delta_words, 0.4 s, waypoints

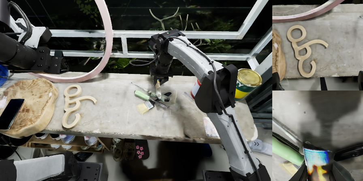R 85 551 417, -15 98 -10, 99 15 1, 24. L -287 312 307, 5 89 45, 100 -1 -8, 98. Camera 629, -3 83 56, 100 4 0

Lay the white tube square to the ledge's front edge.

R left 23 up 15 near 21 tipaway 4 ccw 23 close 24 L right 0
